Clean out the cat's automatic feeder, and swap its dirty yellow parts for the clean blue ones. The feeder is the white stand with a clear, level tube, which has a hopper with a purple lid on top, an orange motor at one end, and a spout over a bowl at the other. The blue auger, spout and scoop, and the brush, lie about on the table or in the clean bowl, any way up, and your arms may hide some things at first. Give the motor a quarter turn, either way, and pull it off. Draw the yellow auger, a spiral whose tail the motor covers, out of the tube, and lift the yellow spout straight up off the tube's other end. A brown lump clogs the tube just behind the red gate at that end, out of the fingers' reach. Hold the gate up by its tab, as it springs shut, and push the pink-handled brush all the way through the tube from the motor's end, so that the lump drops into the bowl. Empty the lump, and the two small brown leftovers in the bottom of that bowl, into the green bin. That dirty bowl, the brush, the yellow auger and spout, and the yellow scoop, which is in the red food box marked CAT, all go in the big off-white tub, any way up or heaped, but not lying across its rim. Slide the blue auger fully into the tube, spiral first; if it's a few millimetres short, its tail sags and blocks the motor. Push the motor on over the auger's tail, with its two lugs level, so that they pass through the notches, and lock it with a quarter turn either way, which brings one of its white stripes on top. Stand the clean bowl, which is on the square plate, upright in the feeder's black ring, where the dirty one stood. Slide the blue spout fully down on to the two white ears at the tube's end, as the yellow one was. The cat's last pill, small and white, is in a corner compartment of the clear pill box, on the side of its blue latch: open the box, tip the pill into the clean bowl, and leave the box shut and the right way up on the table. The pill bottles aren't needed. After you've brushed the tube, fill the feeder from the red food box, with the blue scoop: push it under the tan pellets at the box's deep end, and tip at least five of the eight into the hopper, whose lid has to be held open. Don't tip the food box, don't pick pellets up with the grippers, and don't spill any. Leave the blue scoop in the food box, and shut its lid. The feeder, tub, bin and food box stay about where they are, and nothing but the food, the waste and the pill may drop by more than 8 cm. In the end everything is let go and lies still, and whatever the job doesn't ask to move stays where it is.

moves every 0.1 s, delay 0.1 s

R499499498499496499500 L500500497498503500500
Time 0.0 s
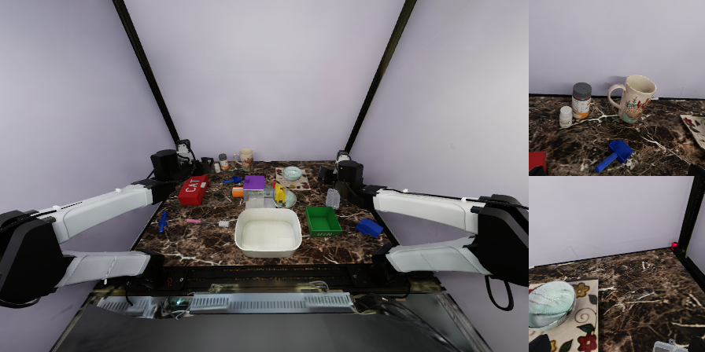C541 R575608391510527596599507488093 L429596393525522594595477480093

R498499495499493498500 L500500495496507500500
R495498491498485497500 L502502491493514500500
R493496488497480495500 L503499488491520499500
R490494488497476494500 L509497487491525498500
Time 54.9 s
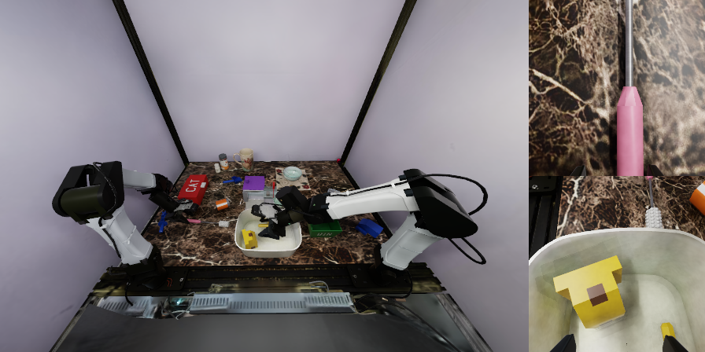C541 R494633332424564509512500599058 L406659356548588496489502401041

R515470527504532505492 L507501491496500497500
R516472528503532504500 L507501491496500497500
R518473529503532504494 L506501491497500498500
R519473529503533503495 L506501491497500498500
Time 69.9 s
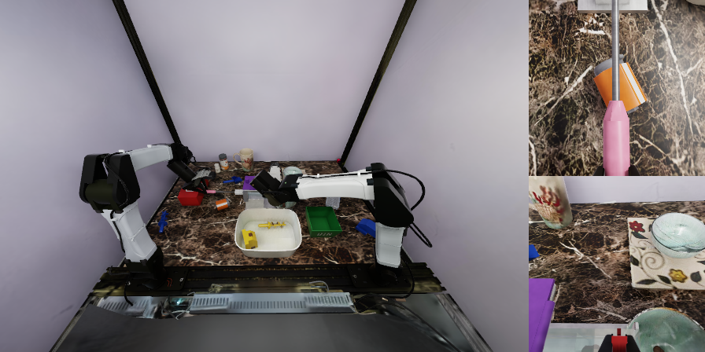C541 R508620379501551586600500499009 L427633378550587497497498400016

R499497500 L505503499
R500497500 L503503498
R500492500 L501503498
R500486500 L501503498
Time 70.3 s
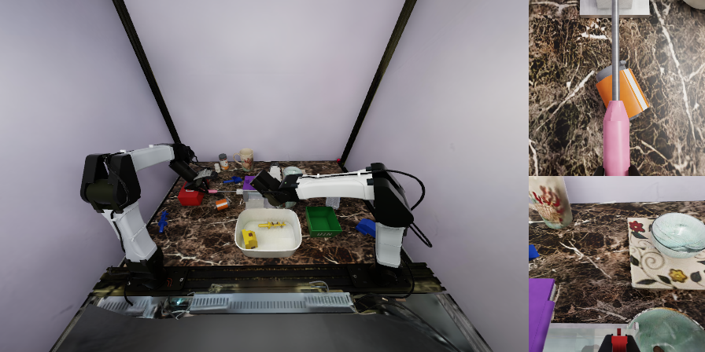C541 R508620379501551586600500499009 L428633379550587497497499400016

R500479500 L501503497
R500473500 L501503497
R501468500 L500503497
R501466500 L500503497
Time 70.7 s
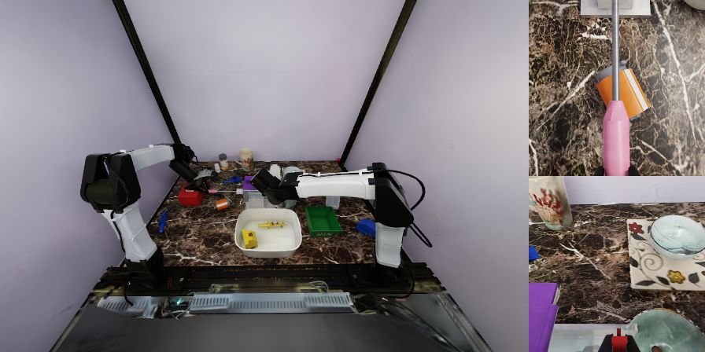C541 R508618379502551586600499498009 L428633379550587497497499400016

R501471500 L500503497
R501470500 L500503497
R501472500 L500503497
R501472500 L500503497
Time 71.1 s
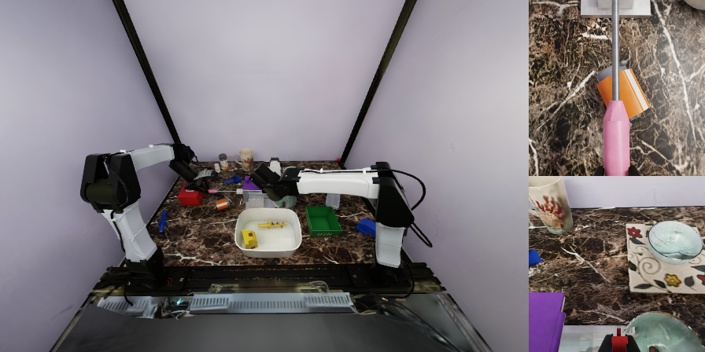C541 R508613379502551586600499498009 L428633379550587498497499400016

R501479500 L500503497
R501486500 L500502496
R501489500 L500500498
R501493500
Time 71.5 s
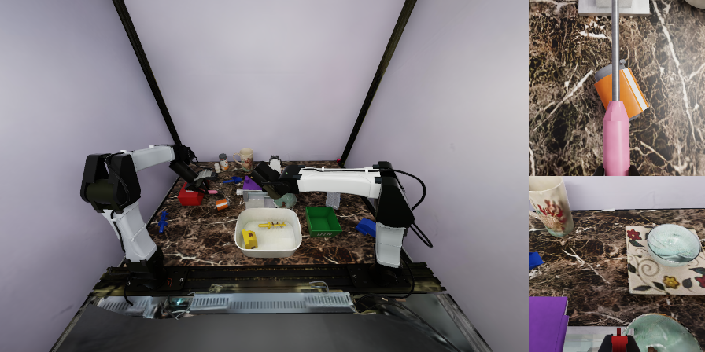C541 R508612379502551586600499498009 L428634378550587497497498400016

R501496500
R501496500
R501495500
R501493500
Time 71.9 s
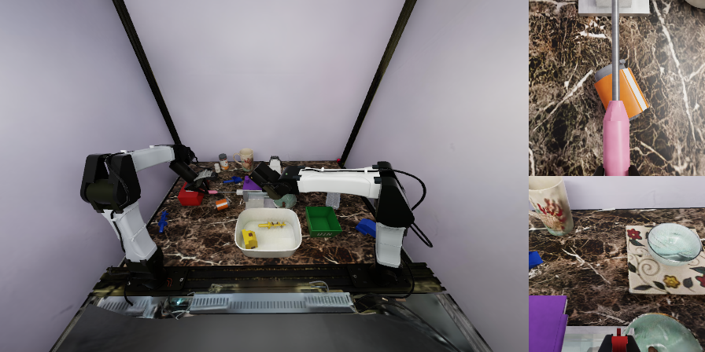C541 R508613379502551586600499498009 L428634378550587497497498400016

R501493500
R501492500
R501491500
R501490500
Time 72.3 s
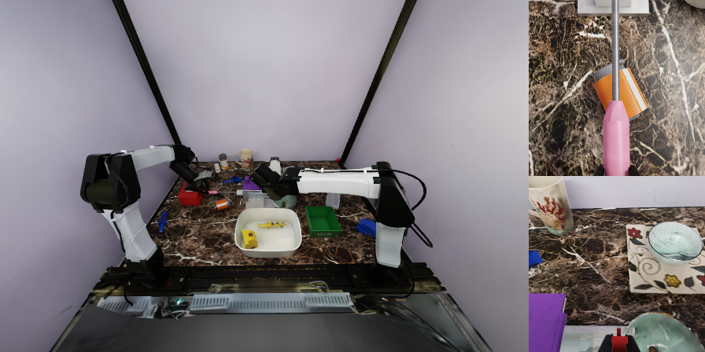C541 R508614379502551586600499498009 L428634378550587497497498400016

R501490500
R501491500
R501493500
R501496500
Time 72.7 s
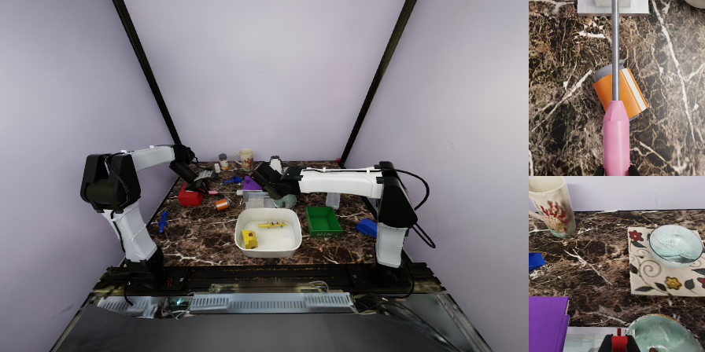C541 R508611379500550586600501499009 L428634378550587497497498400016

hold
hold
hold
hold
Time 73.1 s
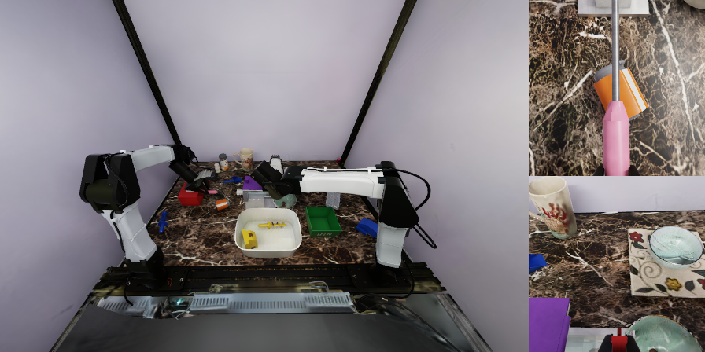C541 R508611379500550586600501499009 L428633378550587497497498400016

hold
L503501500
L506501500
L509501500
L510501500
L506501501
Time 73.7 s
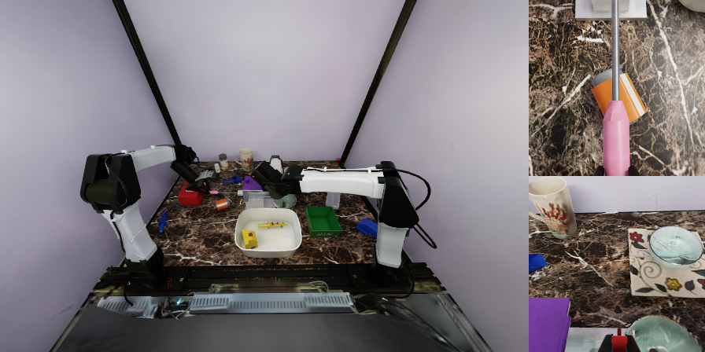C541 R508611379500550586600501499009 L430634378550587497496498400016

L506501501
L506501501
L505500501
L503500501
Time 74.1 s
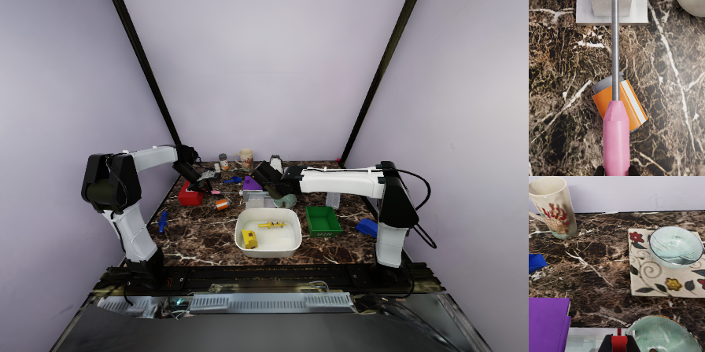C541 R508611379500550586600501499009 L432634378550587497496498400016

hold
hold
L504500501504499500490
L509500501507499500490
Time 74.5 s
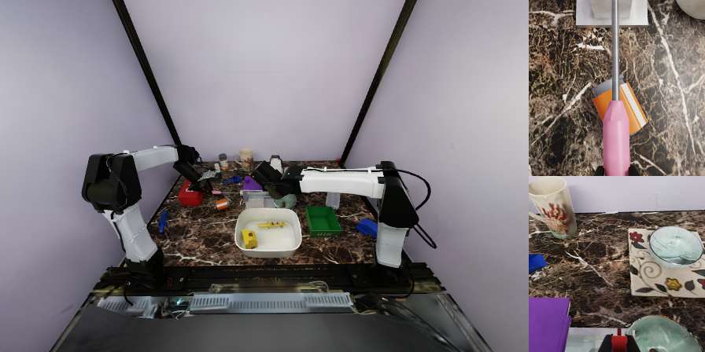C541 R508611379500550586600501499009 L433634378550587498497499400015

L516499502513499500490
L521498504516500500490
L524499505518500500490
L524500506519500500490
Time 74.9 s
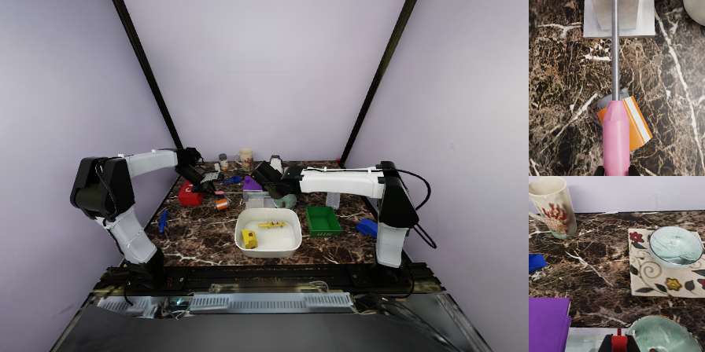C541 R508611379500550586600501499009 L439634377550586511498513401015

L525500506519500500490
L525500507520500500490
L525500507518500501490
L523500507517500500490
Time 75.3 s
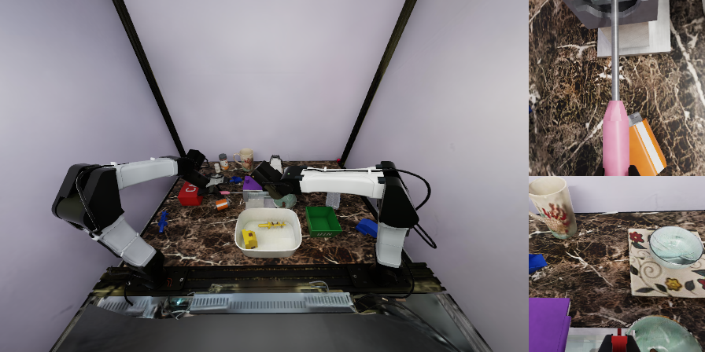C541 R508611379500550586600501499009 L445634377551583524499529404015

L521499507514500501490
L518500507511500501490
L517499507508500501490
L516499506506500501490
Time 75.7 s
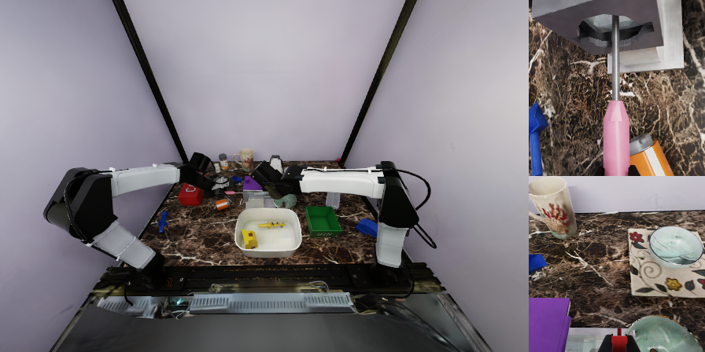C541 R508611379500550586600501499009 L451634377551580532498538408015

L515500506504500501490
L515501506503499501490
L515501506
L516501506
